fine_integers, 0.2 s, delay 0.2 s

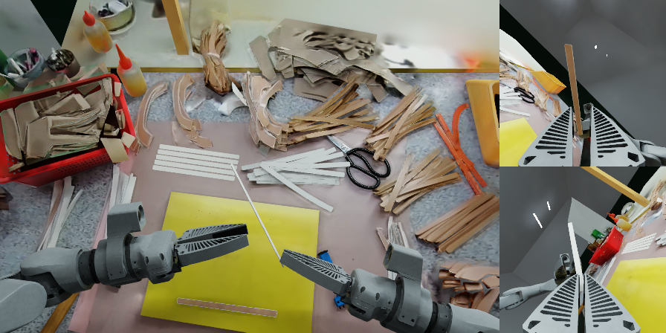R 476 -43 163, 34 94 8, 52 -11 -85, 7. L 501 45 205, 22 -97 8, -69 -10 72, 30. Camera 316 -8 834, 45 6 -89, 5 -100 -4
47584,-4273,16345,-15228,-1552,-7231,712,50109,4455,20505,14896,-4139,7878,3046

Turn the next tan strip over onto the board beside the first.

46522,-4837,17016,-14863,-1069,-7145,375,50427,4235,21041,14248,-3091,8102,3226
